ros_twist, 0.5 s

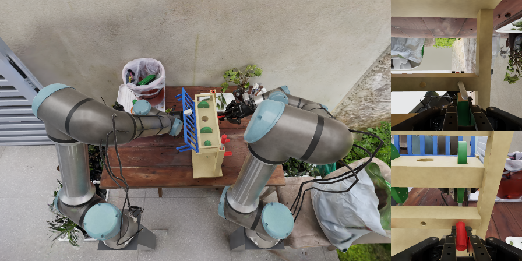R 486 -148 144, -6 87 -50, 100 7 0, 17. L 481 -65 169, 9 -99 9, 100 10 1, 15. Camera -134 -17 1036, 52 0 -85, 0 -100 0

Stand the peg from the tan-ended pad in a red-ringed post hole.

right_twist: {linear: {x: 0.004, y: -0.048, z: 0.001}, angular: {x: 0.01, y: 0.01, z: 0.05}}
right_gripper: {position: 0.000}
left_twist: {linear: {x: 0.000, y: 0.000, z: 0.001}, angular: {x: 0.00, y: 0.00, z: 0.00}}
left_gripper: {position: 0.015}
